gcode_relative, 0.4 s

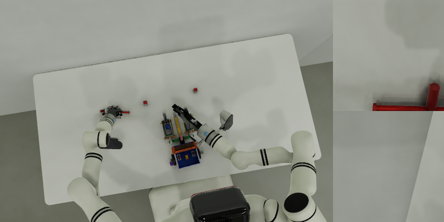R 414 3 183, 79 51 -33, -33 -8 -94, 19. L 511 262 18, 48 -15 -87, 29 96 -1, 16. Camera 222 81 1385, 16 -3 -99, -25 -97 -1

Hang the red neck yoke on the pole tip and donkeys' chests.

T1 G91 G1 X6.6 Y14.3 Z-4.9 A-10.1 B-5.9 C-0.6 S23.7
T2 G91 G1 X-1.3 Y-35.5 Z37.8 A-5.7 B1.9 C3.7 S0.0
